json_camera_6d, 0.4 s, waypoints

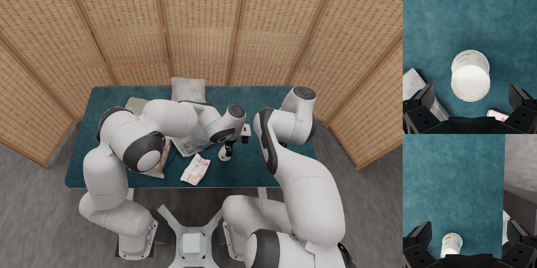R 319 34 948, 1 49 87, -1 87 -49, 85. L 134 67 1136, -1 48 88, 0 88 -48, 85. Camera 1141, 1 -48 -88
{"right": {"position": [0.319, 0.034, 0.948], "rotation": [1.000, 0.003, -0.012, -0.009, 0.870, -0.494], "gripper": 0.085}, "left": {"position": [0.134, 0.067, 1.136], "rotation": [1.000, 0.005, 0.014, 0.002, 0.877, -0.481], "gripper": 0.085}}

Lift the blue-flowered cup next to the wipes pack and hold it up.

{"right": {"position": [0.319, 0.034, 0.948], "rotation": [1.000, 0.003, -0.012, -0.008, 0.869, -0.494], "gripper": 0.085}, "left": {"position": [0.135, 0.072, 1.147], "rotation": [1.000, 0.004, 0.012, 0.002, 0.877, -0.481], "gripper": 0.083}}
